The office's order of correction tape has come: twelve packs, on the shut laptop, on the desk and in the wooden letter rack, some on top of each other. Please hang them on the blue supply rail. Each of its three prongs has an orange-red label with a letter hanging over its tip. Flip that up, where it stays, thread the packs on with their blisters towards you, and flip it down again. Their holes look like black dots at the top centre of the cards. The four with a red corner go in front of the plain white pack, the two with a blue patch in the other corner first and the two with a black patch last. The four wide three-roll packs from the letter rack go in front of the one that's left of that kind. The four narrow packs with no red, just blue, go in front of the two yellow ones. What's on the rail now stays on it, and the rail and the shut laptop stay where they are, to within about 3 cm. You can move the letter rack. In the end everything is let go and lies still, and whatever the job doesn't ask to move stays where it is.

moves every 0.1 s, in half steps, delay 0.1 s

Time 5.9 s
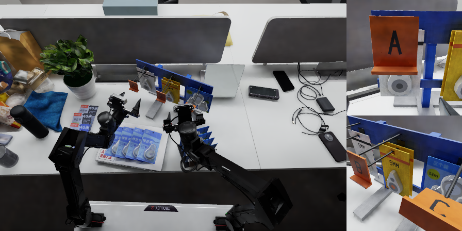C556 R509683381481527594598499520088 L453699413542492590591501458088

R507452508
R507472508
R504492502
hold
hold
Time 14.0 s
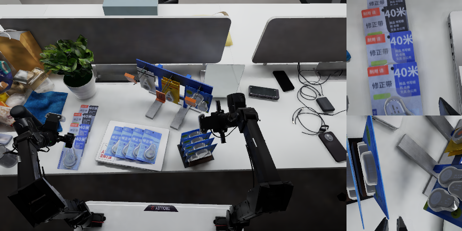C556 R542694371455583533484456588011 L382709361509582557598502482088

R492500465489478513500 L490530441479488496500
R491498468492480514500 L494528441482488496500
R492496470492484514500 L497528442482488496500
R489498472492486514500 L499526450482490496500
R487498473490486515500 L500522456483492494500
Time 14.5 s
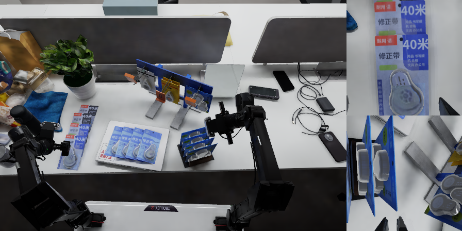C556 R544693369449581529476455586011 L379712354504586551599503488088

R485498474489488513500 L501520458485494495500
R486500476491490512500 L503520461487494494500
R484500477491490512500 L504520463487494494500
R484498477491490512500 L504520463487494494500
R486498476489490513500 L504518463487494494500
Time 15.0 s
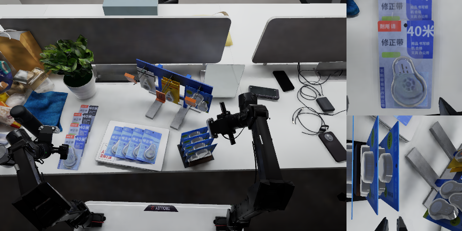C556 R544692367445580526472453584011 L377714349502588547600503491088

R485500478488494511500 L507516468489494493500
R484502479490496510500 L510514473490496494500
R483502482490496510500 L510514478492496493500
R483502482490496510500 L510514478492496493500
R483502482490496510500 L510514478492496493500
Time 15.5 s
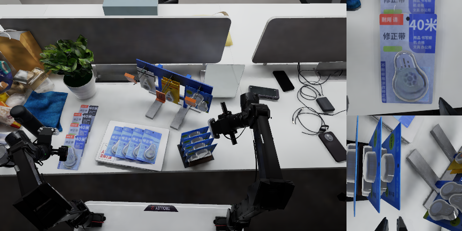C556 R545691367444579525471453584011 L377715348501589546600503492088

R483504482490496510500 L510512481492496493500
R488504486492498507500 L507508484493498495500
R492502491496498505500 L504506491
R495502496 L502504495
hold
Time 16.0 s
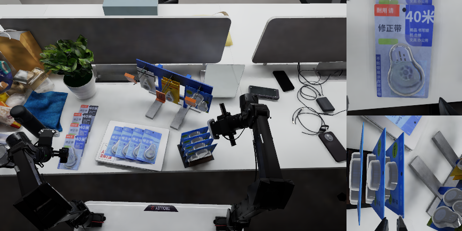C556 R543691365441578521472455585011 L378716345503590543600500493088

hold
hold
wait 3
R494512510489500497510 L506526515502500499500
R487524521480500493510 L511550531503502498500
R484534528473502490506 L509562541
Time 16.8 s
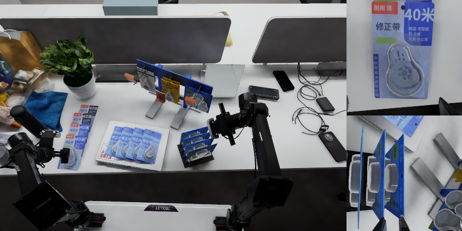C556 R542693366440578518471459587017 L379719346504591542600499493088

R493522516483504491500 L500534532505500502500
R496522514482504489500 L498530529506498503500
R495524519481502490500 L500534528505500502500
R493530520478502490500 L503538526
R496526514481502490500 L500528525
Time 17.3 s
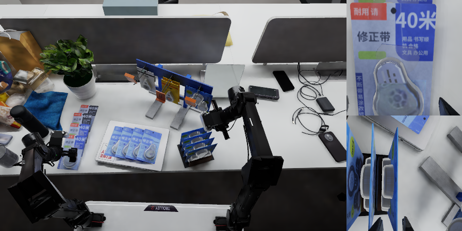C556 R538699371444583505470475592020 L381731352506590543600498492088

R500512504491502492500 L498514517
R503514501492502493500 L498512513
R504516502492500493500 L497512511
R504520502490500494500 L500514512
R503518501492500493500 L497512511
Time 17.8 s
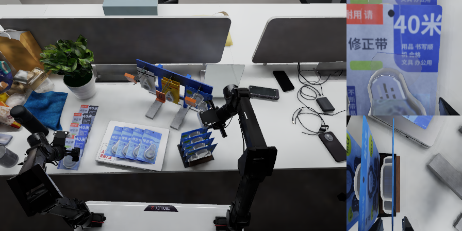C556 R538703373447585497470484594020 L381735354505590543600498492088

R503516501492500493500 L499512510
R503514501492500493500 L499512510
R504516500492502493500 L499512510
R504510500494502494500 L498508508
R504504500 L498502505
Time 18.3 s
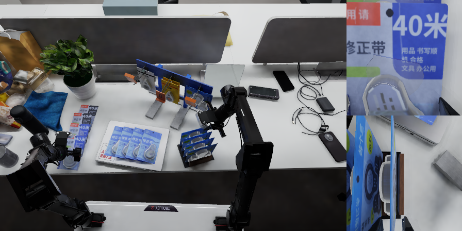C556 R537707373449585492469491595020 L381738356505590544600498492088

R504500500 L500500504
R504500500
R504500500
hold
hold
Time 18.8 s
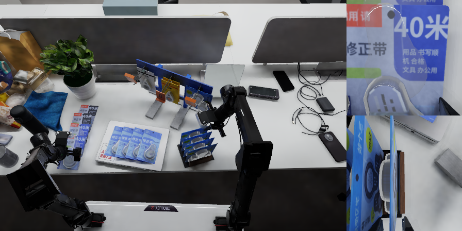C556 R538707373450586491470492595020 L381738356505590544600499492088

hold
hold
hold
R500500500500500500480 L500500500502500499460
R500500500500500500480 L500500500502500499460
R500500500500500500492 L502500499500500500460
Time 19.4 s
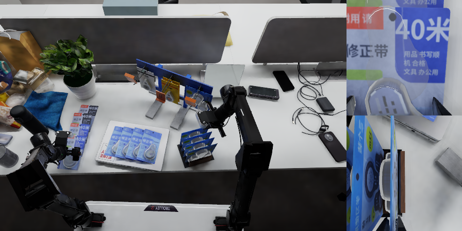C556 R538707373450586491470492595005 L381738357504589545600499492072

L503500498499500498460
L503500498499500498460
L503500498500500500460
hold
hold
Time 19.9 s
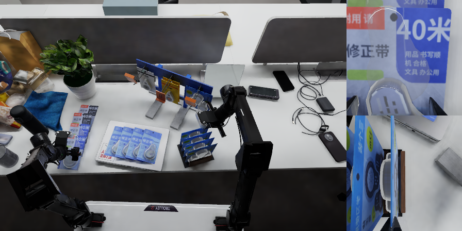C556 R538707373450586491470492595002 L381738357504589545600499492069

L507472501504500500490
L514442501509502500490
L514432504513502502490
L526444526523502503490
L543460543529504502490
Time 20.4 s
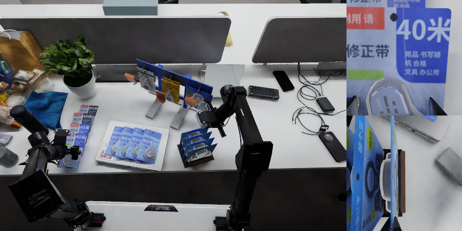C556 R538707373450586491470492595002 L385729356505586550600499491069

L540468546530504499490
R503472494503500501499 L538462547532502500490
R505444488506500503499 L545458546534504499490
R505438484506500503499 L540460542531504498490
R503430480510500506499 L541458544533504497490
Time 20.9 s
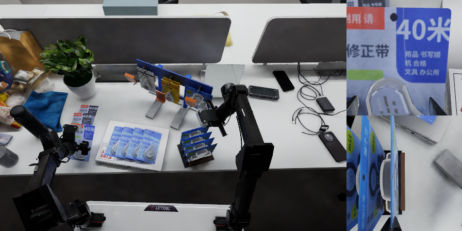C556 R538702373451587493469491595002 L397724364510576565599498486069

R502426478513500506499 L546454545535506496490
R501434481513500506499 L540456542532506496490
R489456485506510506499 L539454545532506496490
R482476492499522503499 L545452550535506496490
R480484497499524503499 L538452547533506497490
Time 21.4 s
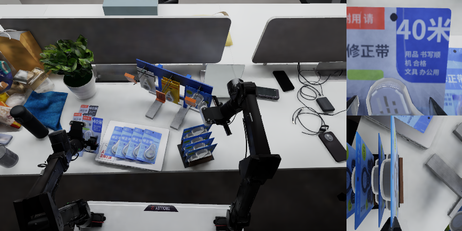C556 R539690369450586500473484595002 L408718371518561577598496480069

R479490500498526501499 L536450551535506496490
R482496501496528500499 L539452556534506495490
R483498503495526498499 L540454553532506496490
R486496503496528500499 L537452557533506497490
R485496502496528500499 L537452562536504498490
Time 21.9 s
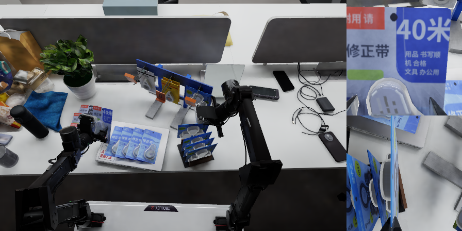C556 R534690368451587506492488599002 L420712380528544585596495471069

R485496502497528502499 L537452562535504496490
R483496503498528504499 L539450565539504496490
R483496503498528504499 L543454568539504496490
R481494504498528504499 L543458568539502496490
R481492504498528504499 L549460562540502493490
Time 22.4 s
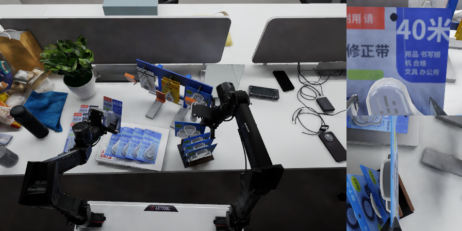C556 R531690368453587512512493599002 L431709392536526590593497464069

R481492504498530505499 L555462556542502492490
R484494504498528505499 L547464547537500493490
R484492504499528507499 L548466540536500491490
R486492503499526507499 L547470533535502489490
R486492503499524507499 L539476528531500489490
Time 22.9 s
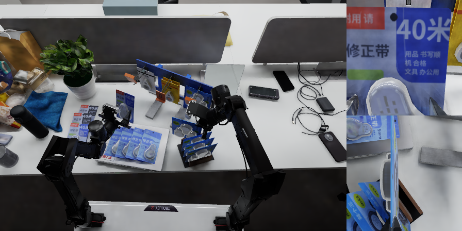C556 R527690367454587518532498595002 L445708402541505591591500459069

R489492504498518505499 L527472519526498490490
R492494507500516504499 L513470523519496494490
R495494507500514504499 L506474527514496497490
R496492509500512504499 L501478527511494499490
R496492509502510503499 L503484521508494498490
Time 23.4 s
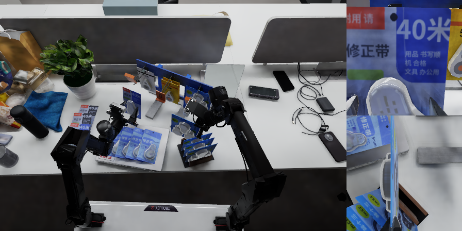C556 R525690368454586522544501590002 L452708407543495590590500457069

R496492509503508505499 L501484518508496498490
R496492509503508505499 L501484518508496498490
R496492509503508505499 L501484518508496498490
R496490509503508505499 L501484518508496498490
R495492507504504502499 L498484513506496499490
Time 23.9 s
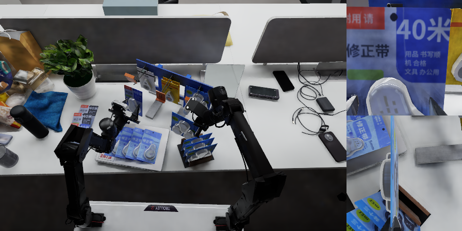C556 R524690369454586523550503586002 L454708411543493590590500457069

R497492506 L495484507506496499490
R497492506 L494484506506496499490
R499492507 L494482506509496500490
R499492507505500502499 L494482506509496500490
R498492505 L493480504509496500490
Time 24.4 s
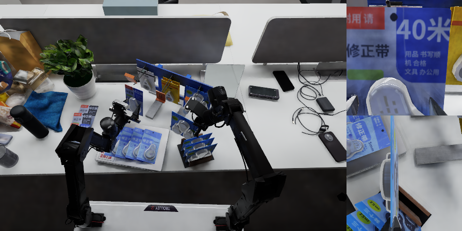C556 R524690369454586524551503586002 L454709412543494590590500457069

R500494504 L495482503506496499490
R501496502 L497488502
L498492501
L500492500
L500494500
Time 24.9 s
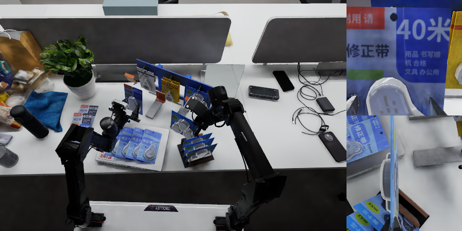C556 R524689369454585525551502586002 L453707412541492591591500458069

L500494500
hold
hold
hold
hold
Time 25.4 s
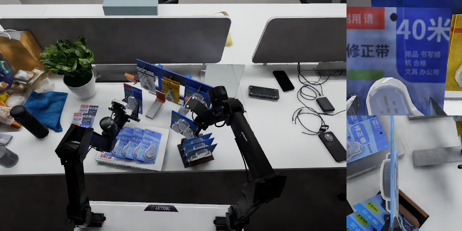C556 R524689369454585525551502586002 L453706412541491591591500459069

L502502508
L503502514
L505506518
L507516517
L507518517
L507514517
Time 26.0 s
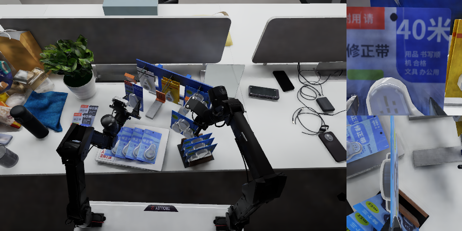C556 R524689369454585525551502586002 L454705415541489590591501459069

R508500523 L510514522
R517502546 L512516525
R522506559498500501499 L516516537
R521510553 L520510544
R511506531 L515508531
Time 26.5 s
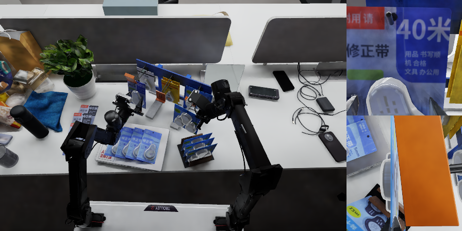C556 R527689378454585527552500586002 L457706422541490591591500458069

R505506518 L514508529
R502506512 L513508532
R505506513 L514508533
R503506505 L509508520
R501506502 L507508517
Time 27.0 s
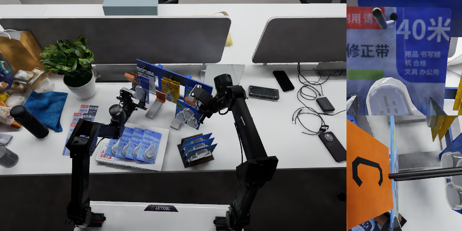C556 R530689384454585527551501586002 L460706429541490591591500458069

R500506504 L507508517
R498508505 L507508517
R498508505 L508508514
R500506504 L506508515
R500506504 L507508517
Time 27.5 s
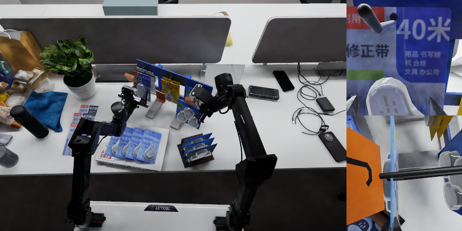C556 R530690385454585526551501586002 L462706432541491591591500459069

R499508503 L506508515
R498506501 L504508507
R497504499 L502508503
R496504500 L501508502
R496504498 L501508502
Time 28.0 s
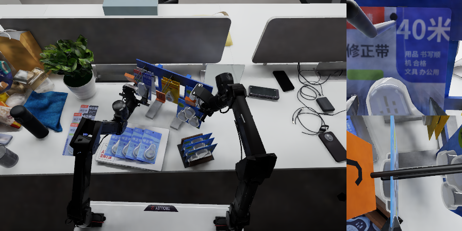C556 R531690386454585526551501586002 L463706434541491591591500459069

R496504498 L501508502
R496504498 L501508502
R499504498 L502508499
L502506499
L500504500
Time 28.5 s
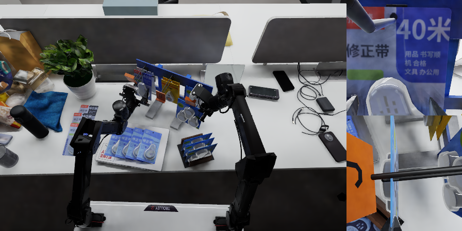C556 R530691386453585525551502586002 L463706435541491591591500459069

hold
hold
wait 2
R509502520
R518506540
R525506552
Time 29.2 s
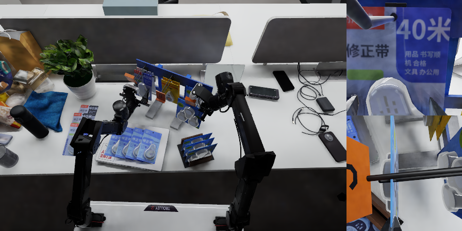C556 R531691388453585525551503586002 L463707435541491591591500458069

R522502547
R516498537
R508498518
R506500515
R507498517
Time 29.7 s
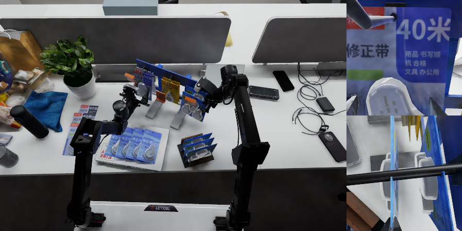C556 R536692398454585525551502586002 L463707435541491591591500458069

R508498518
R506498515
R507498512
R504500511
R506500510
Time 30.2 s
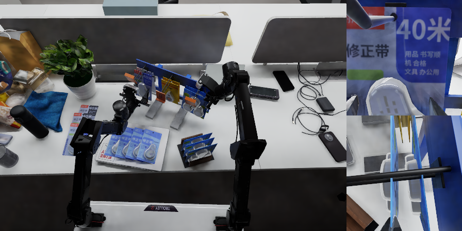C556 R538692402453585525551502586002 L463707435541491591591500458069

R506500510
R503498505
hold
hold
hold
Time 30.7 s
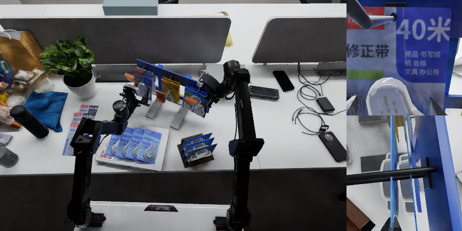C556 R539692404453585525551503586002 L463707435541491591591500458069

hold
R499500498501500502514 L502500499500500500520
R500500500501500502509 L502500499500500500520
R501496502503502501505 L500500500500500500518
R501494502
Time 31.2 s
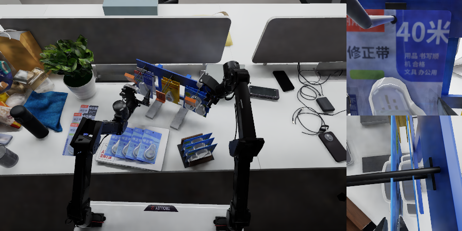C556 R538692404452584525551503586010 L463707435541491591591500458087

R502496499
hold
hold
L487500473
L474500446
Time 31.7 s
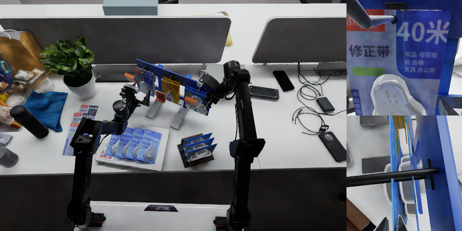C556 R538692404452584526551503586010 L463708434541492591591500458087

L468488431
L449478446504496502500
L436488460497492506500
L442496475493490508500
L442504496487490510500
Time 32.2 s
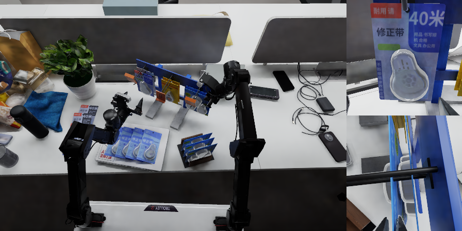C556 R539692404453584526551503586010 L452709421539496592592501461087

L436514509480488514500
L438516512480488514500
L433516508480488514500
L431514505477488513500
L437510503479488512500
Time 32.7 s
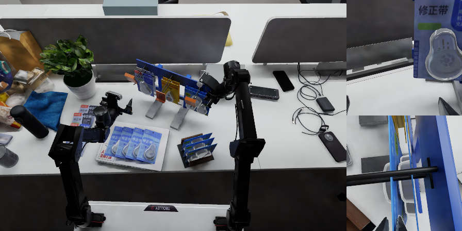C556 R539692404453584526551503586010 L438712422530514595595505469087

R525492488500498500500 L438510496479490512500
R551484473502496499500 L435512491479490512500
R565478465 L431512488479488512500
R538480462506486499500 L430510482476488511500
R509486458509474500500 L431510475474488510500
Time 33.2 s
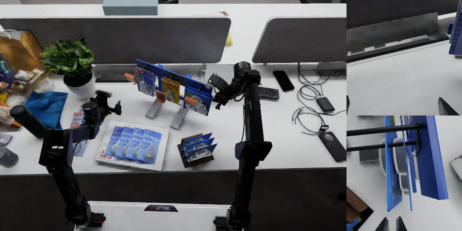C556 R548689399454585527551500586010 L422716421519532593597510477087

R490488462512470500500 L433506476475490509500
R492488465513470499500 L434508469475490509500
R494490465513472499500 L436510460474490508500
R494492465513472499500 L440506458476490507500
R493494463514472501500 L442504455476492507500
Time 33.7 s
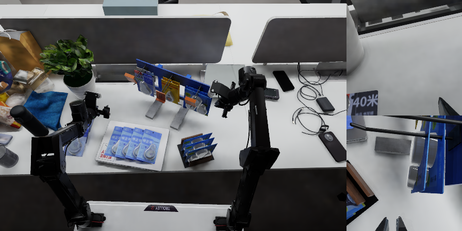C556 R549686390451584524533492594010 L407719414509551586598512483087

R492496461514472501500 L444504449473492506500
R493496463514472501500 L443502445473492506500
R493498463516472500500 L448502440474492503500
R492500461516474500500 L452502435473492501500
R491502459516474500500 L454500432473492501500
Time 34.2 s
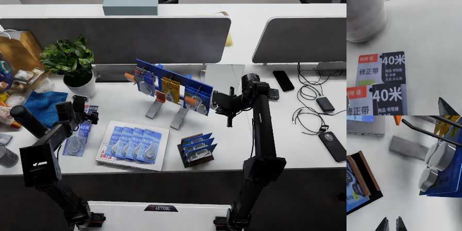C556 R548686381448582523514481597010 L394720402501567574598513487087

R491502459516472500500 L459498429473494501500
R492506458514472501500 L465496426475494500500
R491506457514472501500 L468496424474494499500
R490508455514474501500 L474494423473494497500
R489510456516474500500 L480492420475494496500
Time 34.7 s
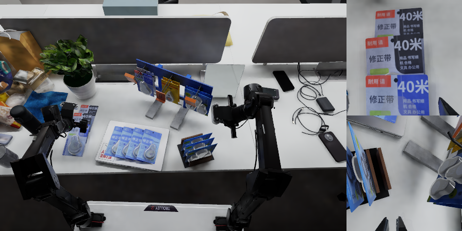C556 R548687370445581522495470595010 L384719386497580560599511491087

R489510460514476501500 L484492424476494495500
R492508474511482503500 L490494446483496498500
R493508479508484502500 L495496455486498496500
R493508479508486502500 L497492458489498497500
R492508477506486503500 L498490460488498495500
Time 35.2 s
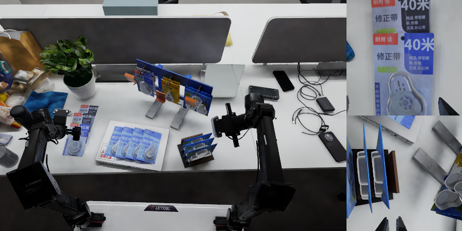C556 R547689362443579522481461590010 L381718372497588548599508493087

R492506482506488503500 L502492467491498496500
R492506486504490502500 L502496471491498496500
R494504490502492503500 L501496477494500497500
R494504490502494503500 L502496478494500497500
R494504490502494503500 L501494481495500498500
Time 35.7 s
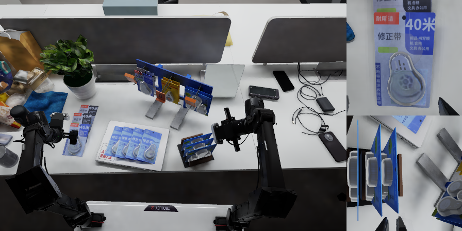C556 R546690359442579522475457587010 L380717366498591542600505494087

R492502491502494503500 L501492481496498498500
R492504491502494503500 L501494481495498498500
R494502494500494504500 L501496486
R494500497 L502498492
R495500498 L500496496
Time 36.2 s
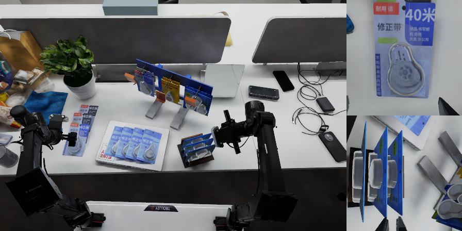C556 R546691357442578522472455585010 L380717363498592539600505494087

R495502498 L500496496
R495502498 L500496496
R495502498 L501496497
R497500499
hold
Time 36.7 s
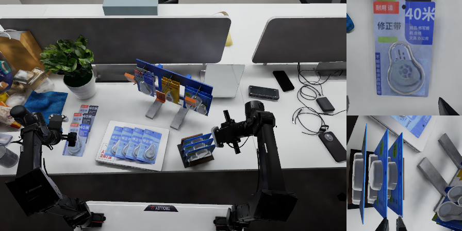C556 R546691357441578521472455585010 L380716363498592539600504494087

hold
hold
hold
hold
hold
hold
